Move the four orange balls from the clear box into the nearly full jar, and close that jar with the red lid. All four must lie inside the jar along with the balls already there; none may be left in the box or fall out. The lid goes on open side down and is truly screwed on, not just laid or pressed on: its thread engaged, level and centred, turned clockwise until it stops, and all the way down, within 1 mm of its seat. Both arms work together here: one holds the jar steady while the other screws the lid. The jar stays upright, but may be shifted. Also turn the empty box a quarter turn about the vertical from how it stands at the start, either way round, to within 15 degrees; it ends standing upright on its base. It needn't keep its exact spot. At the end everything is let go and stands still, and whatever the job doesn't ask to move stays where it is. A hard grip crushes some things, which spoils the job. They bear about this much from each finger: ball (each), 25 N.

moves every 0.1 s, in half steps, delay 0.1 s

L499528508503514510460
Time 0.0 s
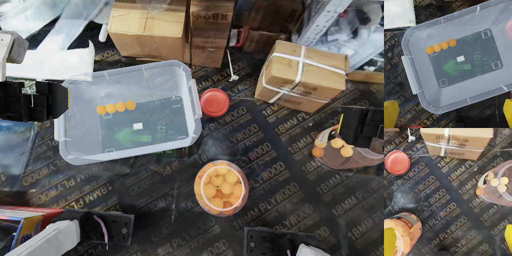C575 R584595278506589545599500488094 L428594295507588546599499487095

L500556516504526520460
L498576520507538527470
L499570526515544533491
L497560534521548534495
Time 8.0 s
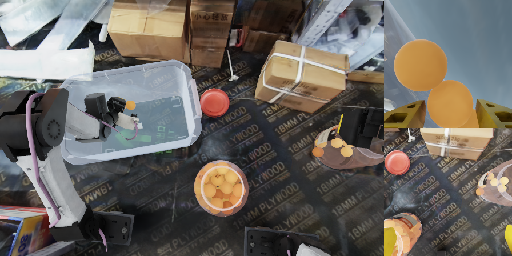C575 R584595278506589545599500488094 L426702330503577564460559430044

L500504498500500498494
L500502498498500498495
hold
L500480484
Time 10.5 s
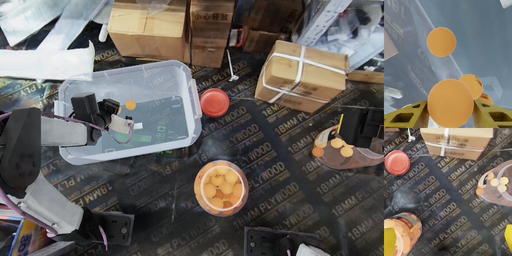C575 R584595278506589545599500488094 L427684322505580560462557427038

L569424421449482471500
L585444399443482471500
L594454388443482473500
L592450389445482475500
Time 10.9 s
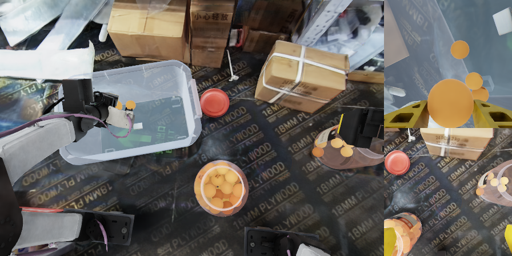C575 R584595278506589545599500488094 L437667316511587549473550417038

L581454402454482480500
L570460415462482484500
L565466421466482485500
L543478446475486490500
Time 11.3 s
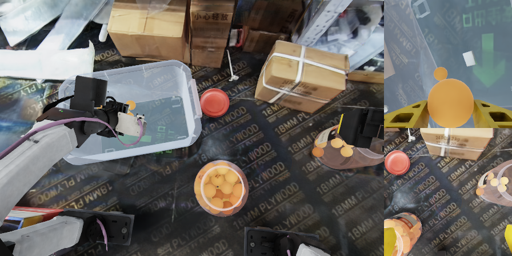C575 R584595278506589545599500488094 L450659302518593533481536409038

L546474451479486490500
L552470453481486492500
L565462447481488490500
L551468463485490491500
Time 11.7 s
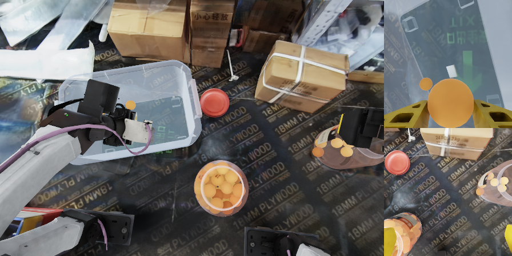C575 R584595278506589545599500488094 L457655294520595525485528405038

L546470461485488491500
L552474455485488491500
L567468443483488492500
L552472461489490493500
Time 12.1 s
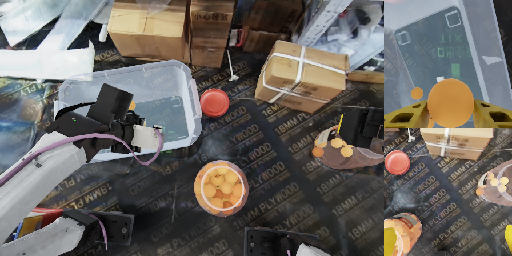C575 R584595278506589545599500488094 L465652287523595519488522403038

L551472463487488493500
L554476457487486493500
L565472447485488491500
L552476461489490493500
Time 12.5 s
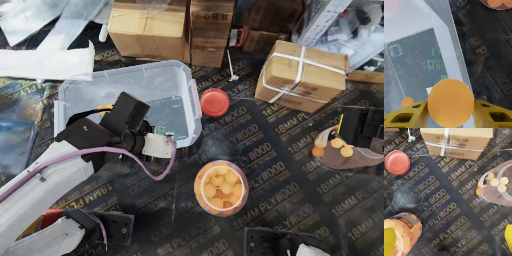C575 R584595278506589545599500488094 L474649279526596514491517402038

L551476465489486493500
L556478460489486493500
L569478449489488493500
L553482463491490493500
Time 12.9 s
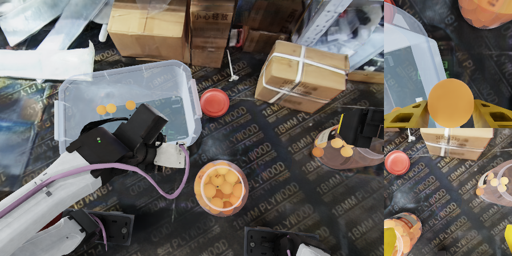C575 R584595278506589545599500488094 L482647272528595510493512401038

L553484465491486493500
L559486462491486493500
L574488451489488493500
L559490466493490495500
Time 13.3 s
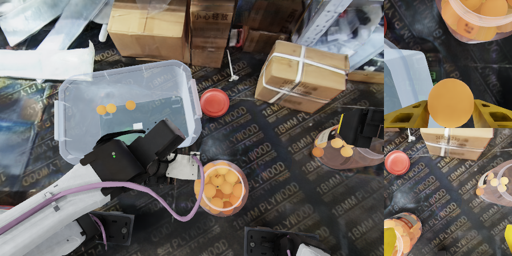C575 R584595278506589545599500488094 L489645263530595505495507400038

L562498472493488495500
L567504469491486495500
L579506464491488495500
L568502475495490494500
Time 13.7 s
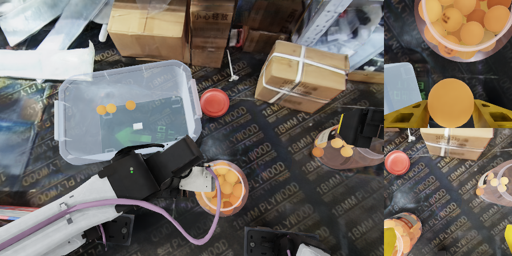C575 R584595278506589545599500488094 L497646256531595501497502400038

L563504488497488494500
L558508494499490494500
L558512496499492494500
L552510497502492496500
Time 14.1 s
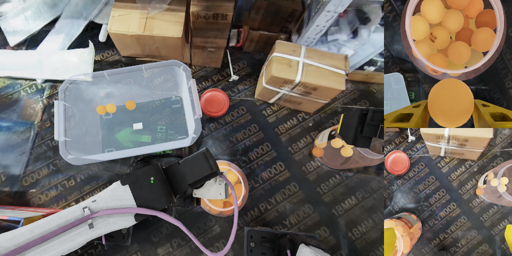C575 R584595278506589545599500488094 L504648252533595499499499400038

L548506501502492496500
L544502502501494494500
L541502504504494496500
L538504502504496496500
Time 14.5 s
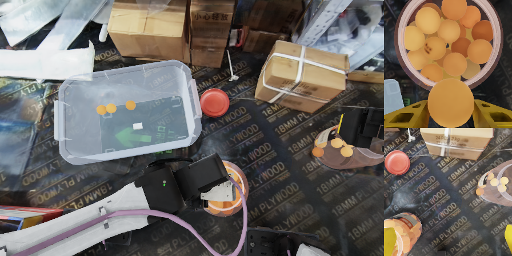C575 R584595278506589545599500488094 L508650250534594498501498400038

L538506500
L536506502
L533502507504496498500
L529500507504496498500
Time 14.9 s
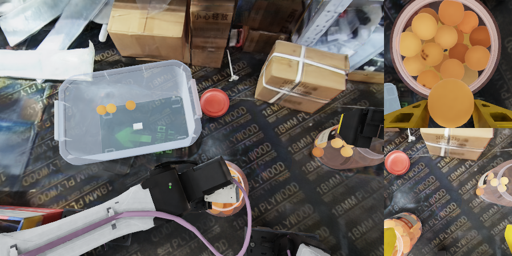C575 R584595278506589545599500488094 L510651249534594498501497400038

L525498510504496498500
L521498508
L521498508
L521498508
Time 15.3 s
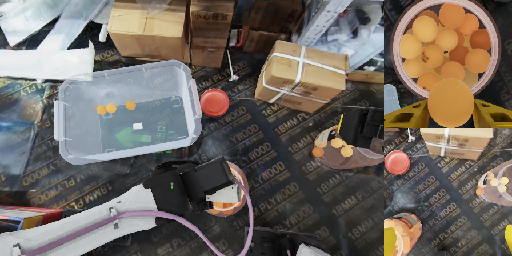C575 R584595278506589545599500488094 L511651249535594498501497400038

L517500506
L508500503
L502500504
L502500502
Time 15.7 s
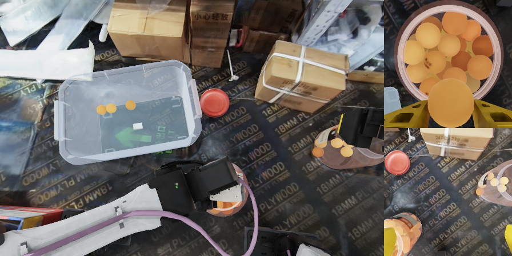C575 R584595278506589545599500488094 L514651250535594499502499400038

hold
hold
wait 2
L517504492487504507500
L533508487473508515500
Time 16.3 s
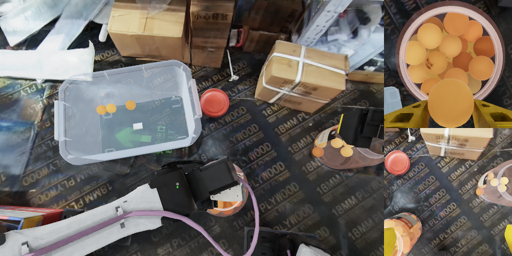C575 R584595278506589545599500488094 L514651250535594500503499400038

L544514480462512522500
L535518470454514527500
L521522464453514529500
L512522463453514529500
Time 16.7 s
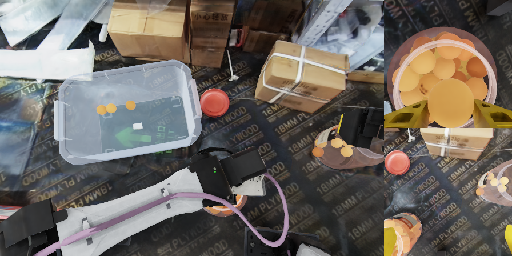C575 R584595278506589545599500488094 L526652250528595486499485401038

L495528466462512524500
L483534471470508519500
L472536479477506514500
L477532486485504510500
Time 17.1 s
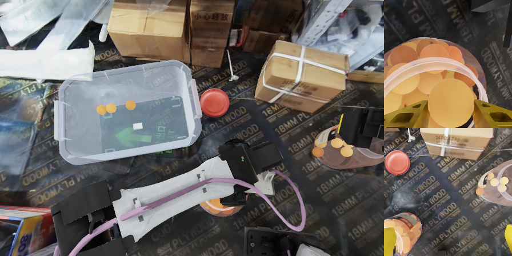C575 R584595278506589545599500488094 L529657247518594471497471404038

L481530490488504505500
L481524492490502503500
L479526492490502505500
L479530492490502505500
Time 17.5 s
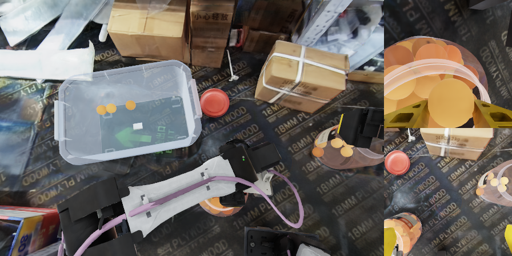C575 R584595278506589545599500488094 L529659246518594470497470405038

L479532492490502505500
L477536492490502505500
L477536492491502507500
L479528494490502505500
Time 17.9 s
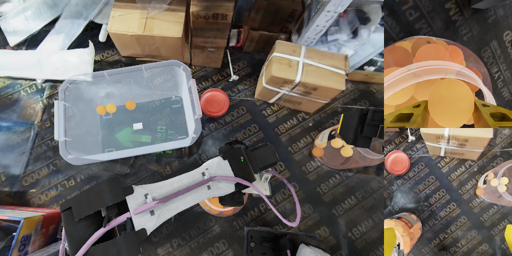C575 R584595278506589545599500488094 L529662246518594469497469405038

L479522494490502505500
L477516492490502505500
L477516492490502505500
L477516492491502507500
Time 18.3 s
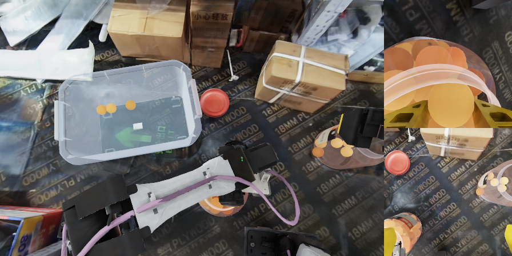C575 R584595278506589545599500488094 L530663246518594469497469405038

L475516492491502507500
L479512492493502507500
L483508492494502505500
L489504493
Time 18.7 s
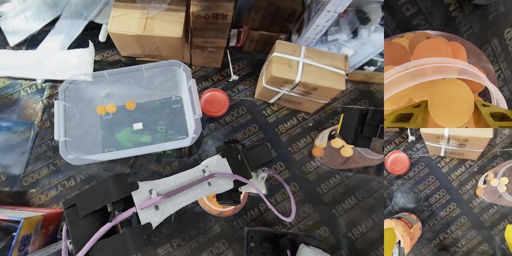C575 R584595278506589545599500488094 L528665246516593467497467406038

L494500497
hold
hold
hold
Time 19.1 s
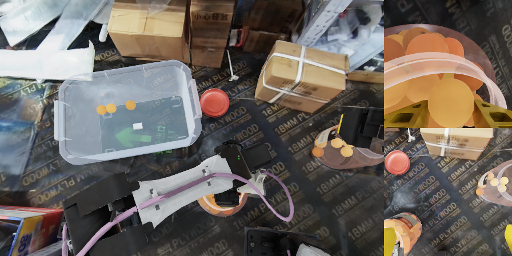C575 R584595278506589545599500488094 L527665245515593465496465406038

hold
hold
L502498502500500500509
L502498502500500500509
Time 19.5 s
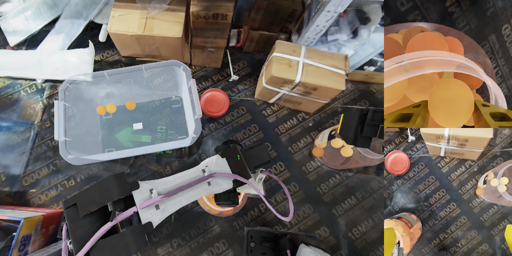C575 R584595278506589545599500488094 L526665245515593465497465406039

L502498502500500500506
L504498502
L504498502
L504498502
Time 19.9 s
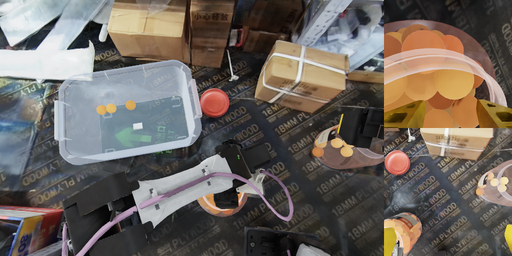C575 R584595278506589545599500488094 L526665245514593465497465406046

L504454502502498498500
L502408504504496498500
L484398522510488499500
L459404538518480498500
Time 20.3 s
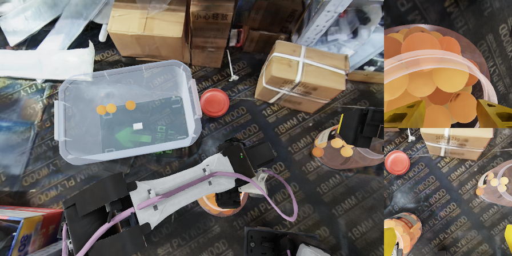C575 R584595278506589545599500488094 L527661245514593465497465406046

L439418550522474502500
L425444559522474504500
L419468560521476506500
L416482562521476508500
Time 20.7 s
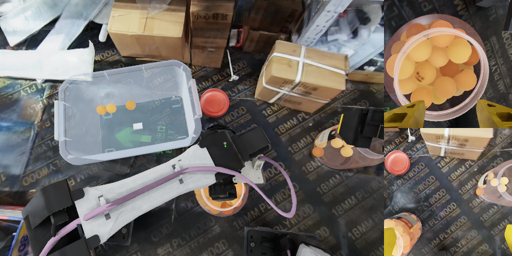C575 R584595278506589545599500488094 L521649253520595474506473404046

L438486546519482506500
L442484546518484502500
L438486548520486500500
L425488557522482500500
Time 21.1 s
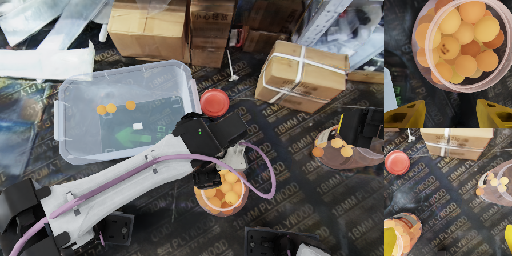C575 R584595278506589545599500488094 L511648261518597481516478404046

L445486552520488498500
L449488551522490498500
L447492551524490498500
L431498559524486500500
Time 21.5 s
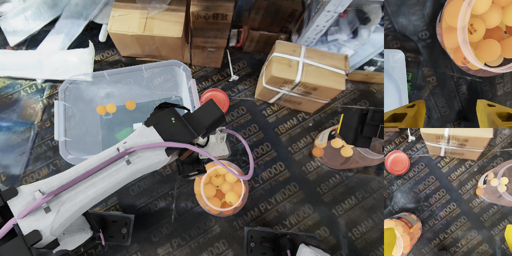C575 R584595278506589545599500488094 L501647268519597488524484404046

L447492549522488498500
L451494553524490498500
L447498553524490500500
L432504561526486499500
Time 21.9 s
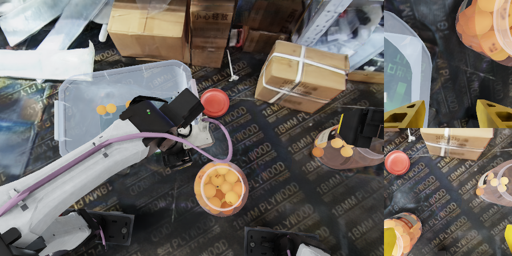C575 R584595278506589545599500488094 L492648275519598495532489406046

L447498551524488500500
L449500549524490500500
L447502553526490499500
L435508559528486499500
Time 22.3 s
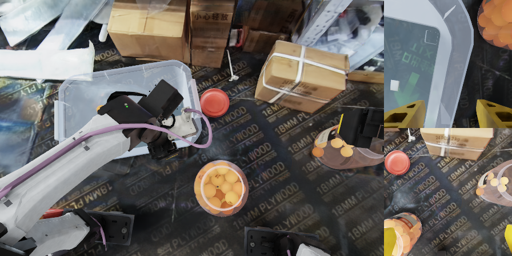C575 R584595278506589545599500488094 L483650282518598503539495408046

L447504551524488500500
L451504551526488501500
L449508557528488499500
L436514563530482501500
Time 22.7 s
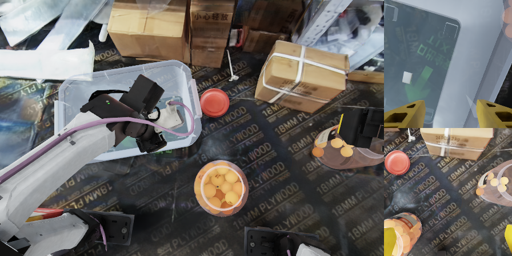C575 R584595278506589545599500488094 L473653289517598510546501411046

L449506553526486501500
L453508555530486501500
L451512559532486501500
L436522563532480503500
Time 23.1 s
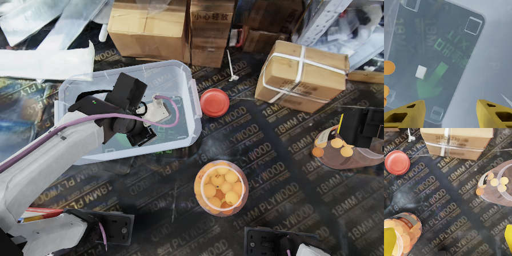C575 R584595278506589545599500488094 L465657295515597518553507416046

L451510555528484503500
L457514558530484503500
L456524561532482503500
L440540562532476503500
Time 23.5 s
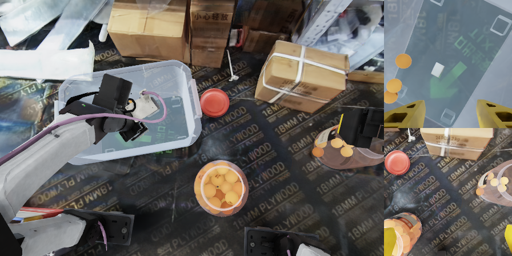C575 R584595278506589545599500488094 L457661302513595528560515422046

L453532553526482503500
L459530558531480505500
L462532564535478505500
L452542563535474505500
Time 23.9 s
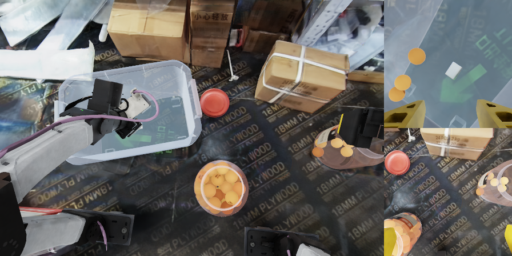C575 R584595278506589545599500488094 L449668308509592537567522429046

L448552563537468504500
L454546567540466502500
L464538568540468502500
L474514559536474501500
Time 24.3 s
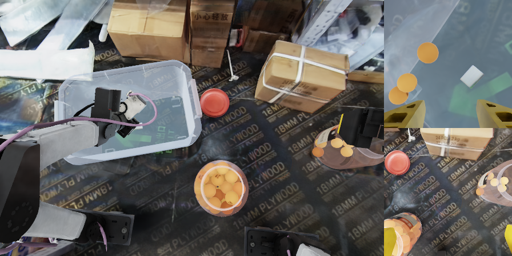C575 R584595278506589545599500488094 L443680312502589545574529439046

L481504554536476501500
L482502546534476501500
L483510536528478501500
L485512528524480502500
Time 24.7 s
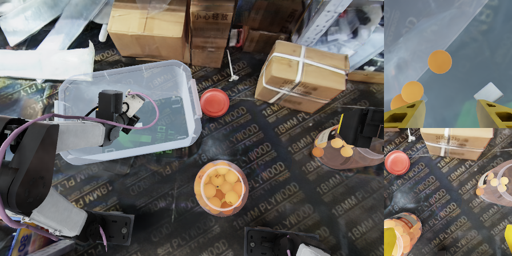C575 R584595278506589545599500488094 L441685318497584554578535449046

L489502527524482500500
L490498525522482500500
L492498521520484500500
L492500517518484500500
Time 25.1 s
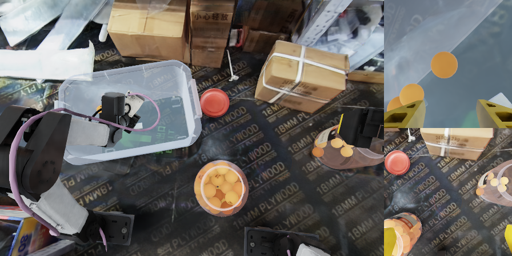C575 R584595278506589545599500488094 L439689321494581558581538455046

L492500517518484500500
L491496515518486500500
L493490513516488500500
L497486512514490501500
